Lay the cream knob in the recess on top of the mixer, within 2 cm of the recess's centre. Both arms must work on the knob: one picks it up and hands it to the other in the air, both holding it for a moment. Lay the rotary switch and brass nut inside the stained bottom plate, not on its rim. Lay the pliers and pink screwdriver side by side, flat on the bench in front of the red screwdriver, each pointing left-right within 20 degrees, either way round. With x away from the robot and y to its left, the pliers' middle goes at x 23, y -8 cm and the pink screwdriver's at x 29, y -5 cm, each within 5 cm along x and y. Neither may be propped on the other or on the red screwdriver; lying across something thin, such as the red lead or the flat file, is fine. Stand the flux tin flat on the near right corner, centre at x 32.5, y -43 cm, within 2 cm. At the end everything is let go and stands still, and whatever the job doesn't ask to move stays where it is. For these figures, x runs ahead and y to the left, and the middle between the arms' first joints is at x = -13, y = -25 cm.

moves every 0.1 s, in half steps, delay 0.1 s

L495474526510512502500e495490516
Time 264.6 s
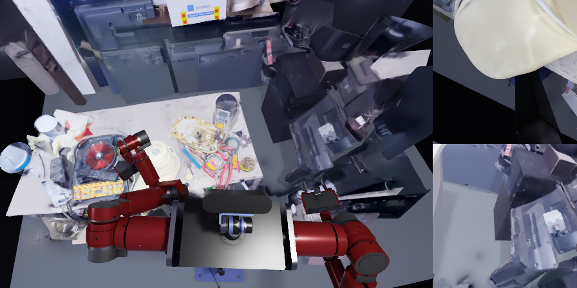C563 R627783344501536593595471510078e624752210 L408786353496600494577506563078e447756321

L480416581532536508500e484468547
L470368613545550514500e473448569
L476386585537540514500e477454555
L490448534518516507500e491480524
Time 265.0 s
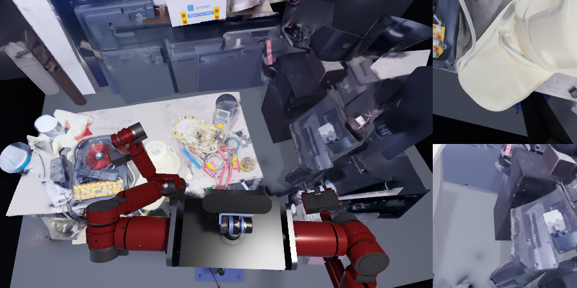C563 R627783344501536593595471510078e624752210 L404768369491598518592501540078e444750329

L498490506
hold
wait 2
L507500512502508502500e500502500
L528502539506530506500e498510494
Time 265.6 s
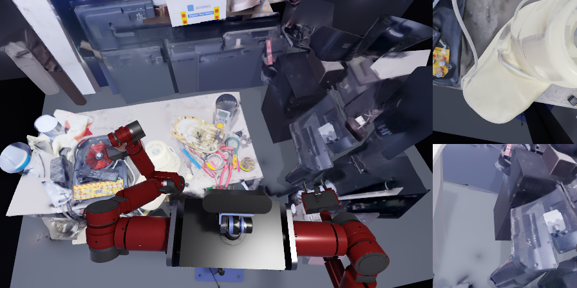C563 R627783344501536593595471510078e624752210 L403764372490597524594501535078e443748331

L563508567509558510500e499520486
L604516581513580513500e501530478
L644526575513592511500e501534472
L678538551510598506500e503534470
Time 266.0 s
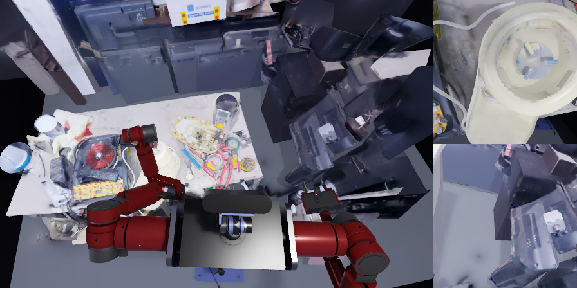C563 R627783344501536593595471510078e624752210 L422766388498593536599507487078e443753327

L691544518508594502500e504532468
L679544487504582496500e503528470
L644538471500564496500e503522476
L585524474500538498500e503512484
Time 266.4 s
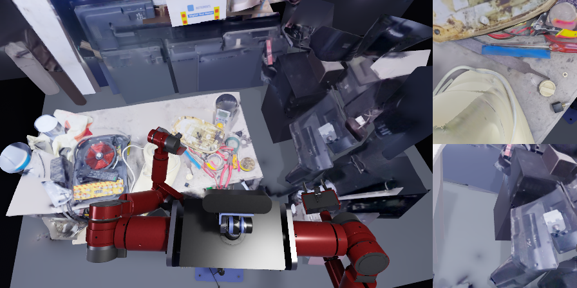C563 R627783344501536593595471510078e624752210 L461774390523591534569509428078e443759321

L529510487500514500500e502506492
L504502498
hold
hold
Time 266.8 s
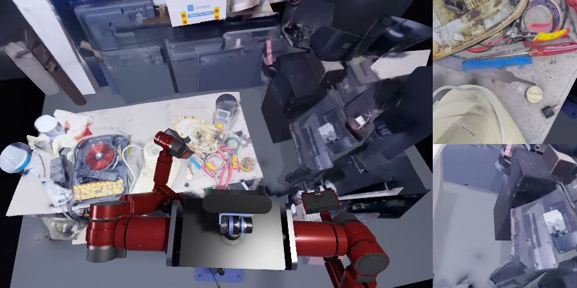C563 R627783344501536593595471510078e624752210 L468776388527591531561509421078e444760320

hold
L500500500500500500460
L500498500500500500460
L500498500500500500463
L500500500500500500481
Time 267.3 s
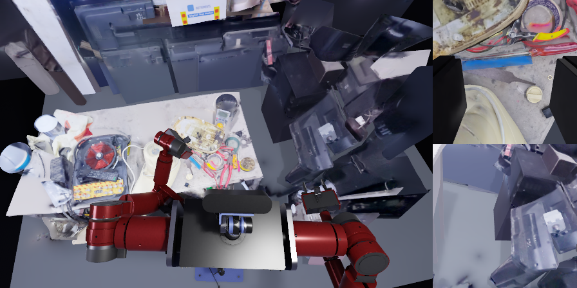C563 R627783344501536593595471510078e624752210 L468776388527591531561509421037e444760320

L500500500500500500493
hold
hold
hold
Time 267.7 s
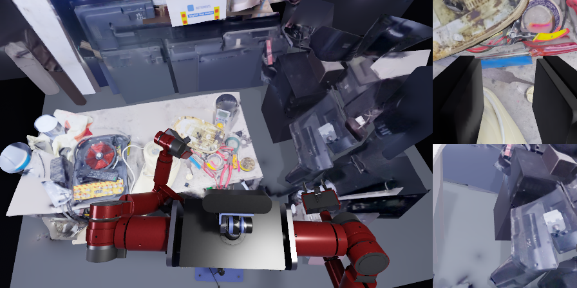C563 R627783344501536593595471510078e624752210 L468776388527591531561509421024e444760320

L504506500e500502498
L512520503496500502500e500502498
L520542501492502506500e500502498
L526560501490506509500e500504494
L532578498487506513500e500504494
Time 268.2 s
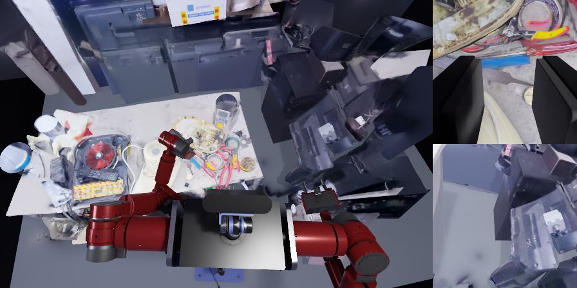C563 R627783344501536593595471510078e624752210 L471782389525593528559508420024e444761319

L535592490487506515500e500506492
L531606482485508515500e501508490
L527614473483508515500e500506492
L522616463483506517500e500506492
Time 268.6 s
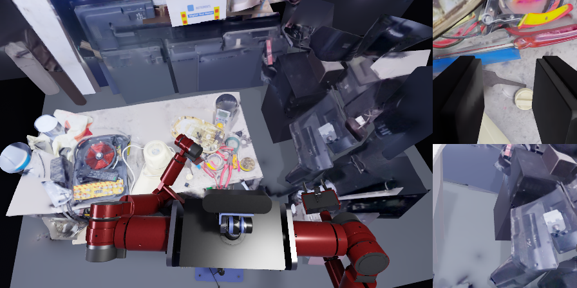C563 R627783344501536593595471510078e624752210 L479804386516597517554506416024e444762318

L514614457483506517500e500506492
L506608454485508515500e500506494
L502596454487506513500e498506494
L496578458489504511500e500504494
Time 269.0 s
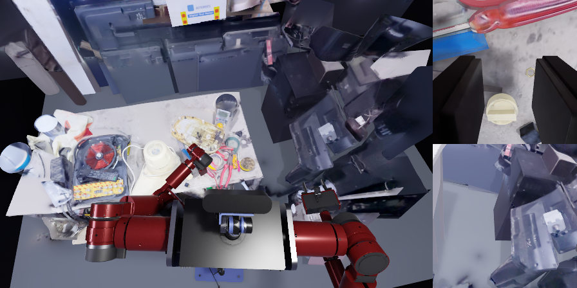C563 R627783344501536593595471510078e624752210 L482827377505600505549502413024e444763316

L494558468492504508500e500504496
L497534480496502504500e500502498
L498510492e500500498
hold
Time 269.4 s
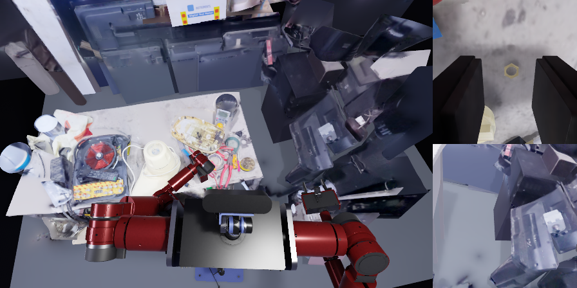C563 R627783344501536593595471510078e624752210 L481838372500600500547500412024e444764315

hold
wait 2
L500514498
L500524496
L498522496
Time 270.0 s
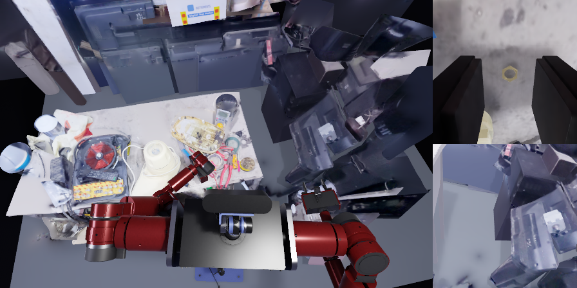C563 R627783344501536593595471510078e624752210 L481840371500600501547500412024e444764315

L498522498
L500522500
L500520500e489496515
L500512500e487496513
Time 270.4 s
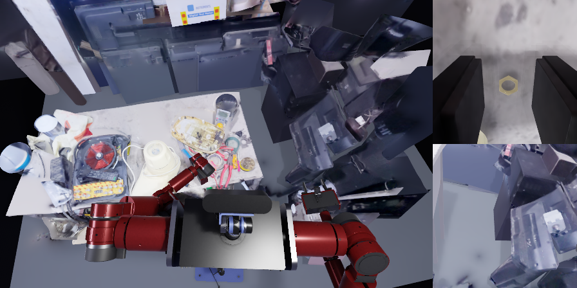C563 R627783344501536593595471510078e624752210 L482845371500600500547500412024e444764316

L494508502
L498510500
L500508500
L500504500
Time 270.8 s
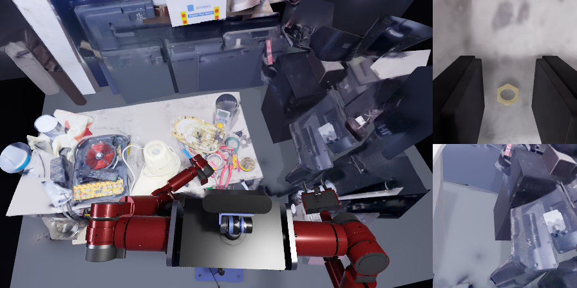C563 R627783344501536593595471510078e624752210 L481847371500600500547500412024e442764317

hold
L500502500
L500502500500500500484e494496510
L500500500498500500484e491496512
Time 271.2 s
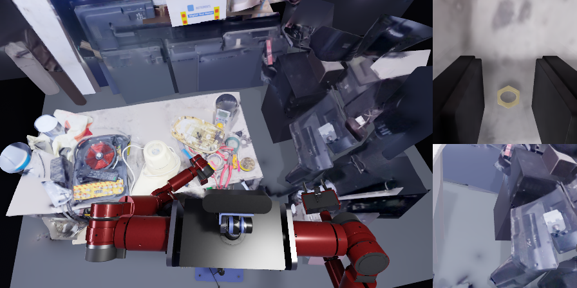C563 R627783344501536593595471510078e624752210 L481848371500600500547500412018e442764317

hold
hold
hold
hold
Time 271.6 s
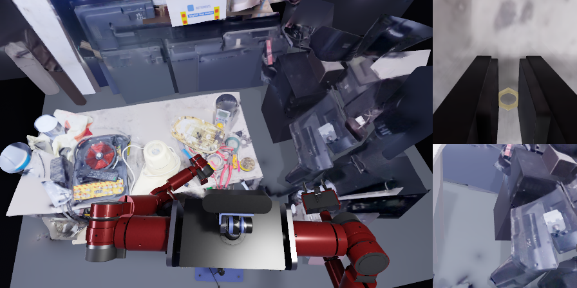C563 R627783344501536593595471510078e624752210 L481848371500600500547500412009e441763318

L500488500
L500476500
L502474500
L502474500
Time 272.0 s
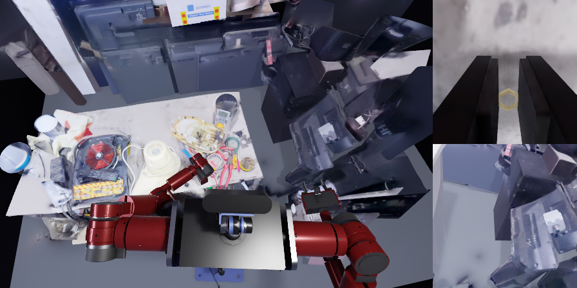C563 R627783344501536593595471510078e624752210 L481844371500600499547500412009e441764318

L500474500
L500486500
hold
hold
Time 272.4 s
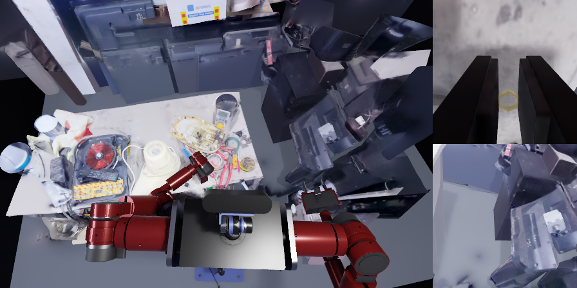C563 R627783344501536593595471510078e624752210 L481840371500600500547500412009e441764318

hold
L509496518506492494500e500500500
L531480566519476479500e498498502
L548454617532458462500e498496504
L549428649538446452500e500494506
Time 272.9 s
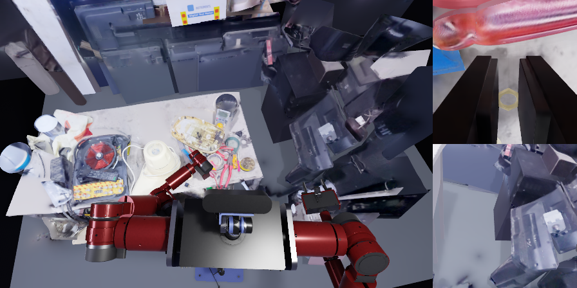C563 R627783344501536593595471510078e624752210 L486837382512599511559502419009e440764318

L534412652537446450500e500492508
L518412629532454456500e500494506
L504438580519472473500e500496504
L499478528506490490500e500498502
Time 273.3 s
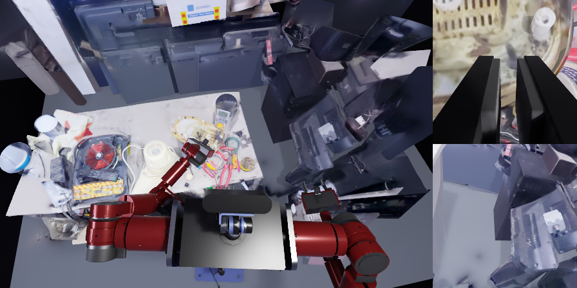C563 R627783344501536593595471510078e624752210 L493820411533584544584495446007e440763319

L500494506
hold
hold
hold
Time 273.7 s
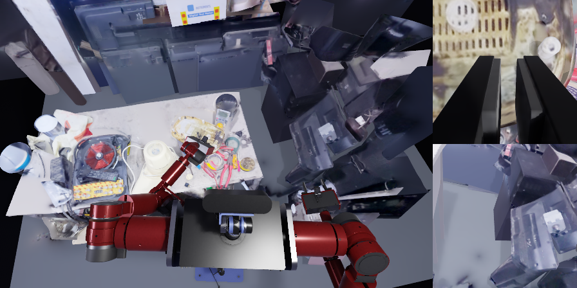C563 R627783344501536593595471510078e624752210 L493818413534582546585494448007e440763319

L500500498498500500540
L500500498500500500540
L500498502500500500536
L500502500498500500515
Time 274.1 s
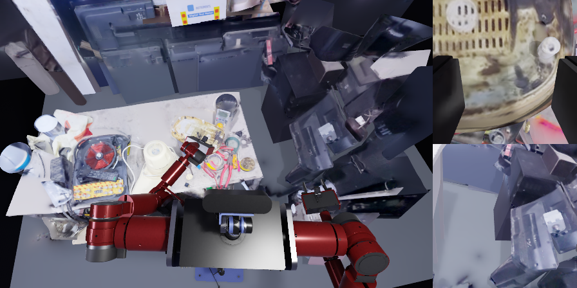C563 R627783344501536593595471510078e624752210 L493818413534582546585494448051e440763319

hold
hold
hold
L498498496496502504500e502496504
L491494484487502511500e505486514
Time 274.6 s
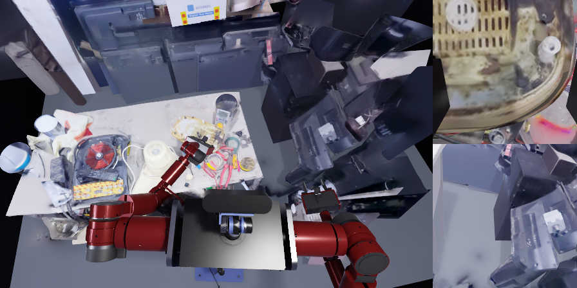C563 R627783344501536593595471510078e624752210 L492818413534583545585494448060e440762320

L483484471479504519500e511474527
L478472463475506523500e514464533
L474462463475504525500e514462535
L474462467477504521500e512464531
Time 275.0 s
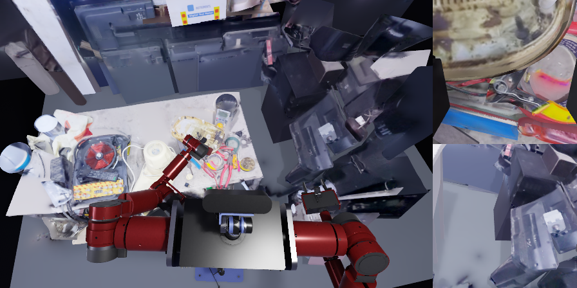C563 R627783344501536593595471510078e624752210 L487814405521594528584498446060e442757324

L483472479487504513500e507476518
L496486494e504492506
hold
hold
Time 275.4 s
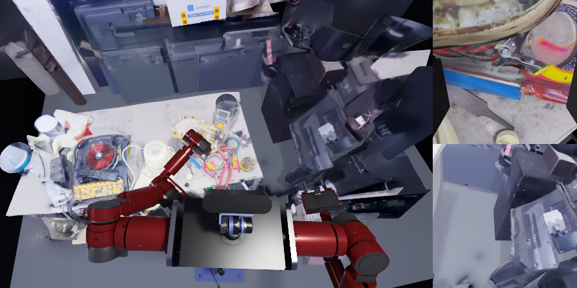C563 R627783344501536593595471510078e624752210 L484810401513597520583500444060e444753328

hold
hold
L500500500500500500472
L500500500500500500472
L500500500500500500488
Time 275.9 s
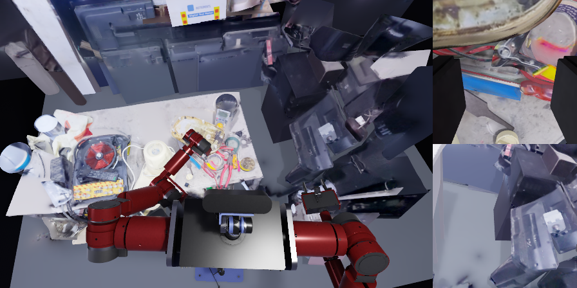C563 R627783344501536593595471510078e624752210 L485810401513597520583500445039e444753328

hold
hold
hold
L496512502504500504500e498508494
L490538505519506517500e493528478
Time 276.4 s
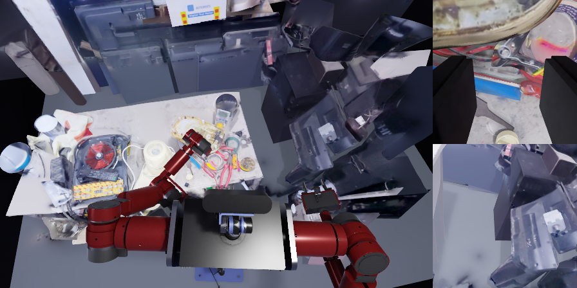C563 R627783344501536593595471510078e624752210 L484810401512597521583501445032e444754327

L494562500535518530500e488552455
L517570479541530530500e485564437
L548562456541536524500e486562429
L565546445533536516500e489550435
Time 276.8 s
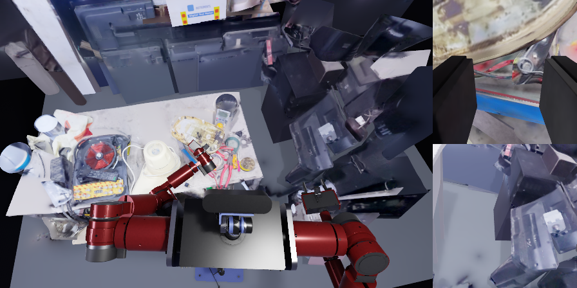C563 R627783344501536593595471510078e624752210 L487821401500588547570533437032e442763318

L550528452518526509500e492530458
L519514477506510502500e497512484
L502504494
hold
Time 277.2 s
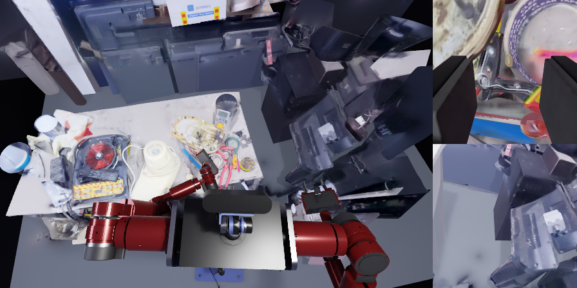C563 R627783344501536593595471510078e624752210 L495825394504582557558545432032e440769310

hold
hold
L502510502503508510485
L506518506505516516485
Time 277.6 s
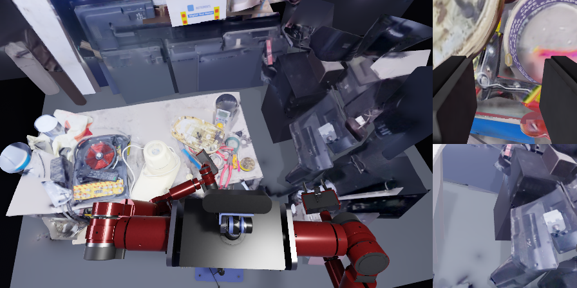C563 R627783344501536593595471510078e624752210 L495826394503582558557546432027e440769310

L506512506503512510495
L502510504505510510500e512500491
L504514504505514514500e517500489
L506518500503512512500
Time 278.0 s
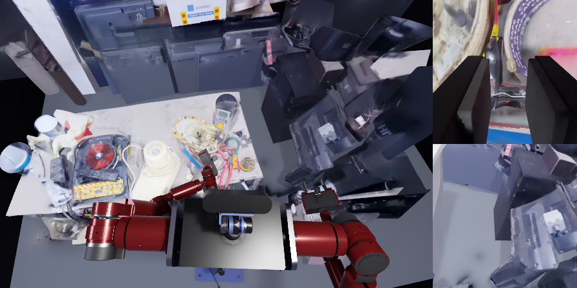C563 R627783344501536593595471510078e624752210 L496829395501579561544554429017e442768311

L504512504503510510500
L502510506504508508500
L502510506504506506500
L502510506502506506500e512498495
